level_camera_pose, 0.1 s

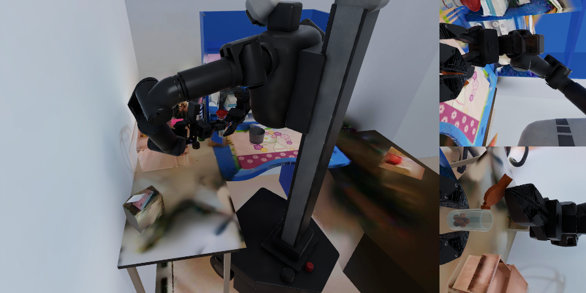R 9 648 1021, -56 31 -77, -81 1 59, 30. L 29 574 993, 77 14 62, 63 -1 -78, 0. Camera 795, 0 58 81, 100 0 0
R502662505444531423419501559030 L507643498577514562563499422000

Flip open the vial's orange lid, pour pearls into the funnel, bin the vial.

R502662505443531424420501560000 L502637500574521564565497424024
